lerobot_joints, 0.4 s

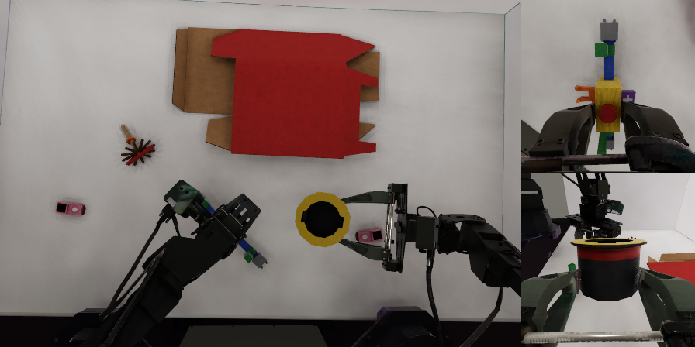R joints -19 16 53 -104 -86 19, 259 -162 181, 9 98 -15, 100 -9 0, 60. L joints -44 11 30 1 50 -93, 238 53 95, -2 1 -100, 71 -70 -2, 30. Camera 298 -4 854, 7 -1 -100, -1 -100 1
{"right_j1.pos": -18.6, "right_j2.pos": 16.2, "right_j3.pos": 52.5, "right_j4.pos": -104.1, "right_j5.pos": -86.0, "right_j6.pos": 19.1, "right_grip.pos": 92, "left_j1.pos": -44.3, "left_j2.pos": 11.1, "left_j3.pos": 29.8, "left_j4.pos": 0.8, "left_j5.pos": 50.1, "left_j6.pos": -93.0, "left_grip.pos": 46}

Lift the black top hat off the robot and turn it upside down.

{"right_j1.pos": -18.1, "right_j2.pos": 16.4, "right_j3.pos": 52.7, "right_j4.pos": -103.8, "right_j5.pos": -85.8, "right_j6.pos": 18.6, "right_grip.pos": 31, "left_j1.pos": -42.1, "left_j2.pos": 7.3, "left_j3.pos": 34.6, "left_j4.pos": 1.0, "left_j5.pos": 48.5, "left_j6.pos": -73.5, "left_grip.pos": 0}
